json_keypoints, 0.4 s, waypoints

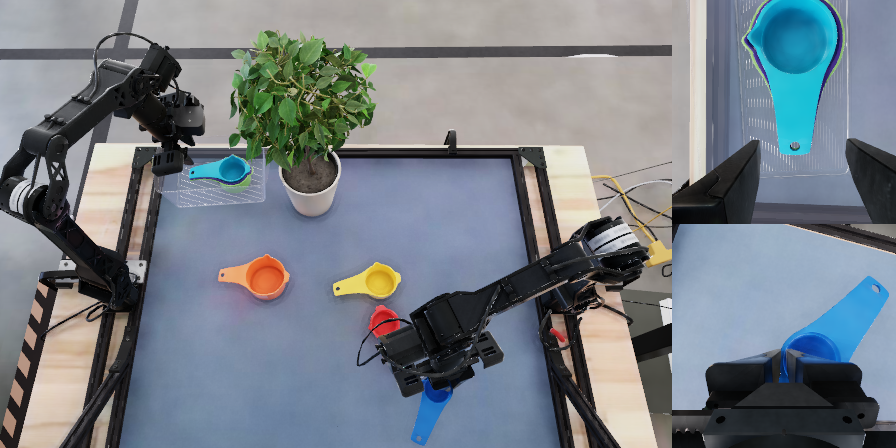R -183 -201 94, -38 -21 -90, -33 94 -8, 5. L 287 321 138, 2 -27 -96, -100 -7 0, 44. Camera -287 13 1027, 42 -1 -91, 0 -100 1
{"right": {"points": [-137.0, -175.3, 202.0, -178.6, -212.2, 95.0, -186.6, -189.0, 92.9]}, "left": {"points": [284.5, 353.3, 253.4, 254.9, 319.0, 137.7, 318.6, 323.4, 137.8]}}

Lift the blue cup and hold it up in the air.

{"right": {"points": [-72.5, -117.7, 206.7, -126.7, -131.1, 100.0, -126.3, -111.1, 99.2]}, "left": {"points": [284.5, 353.3, 253.6, 254.7, 319.0, 138.0, 319.0, 323.4, 138.1]}}
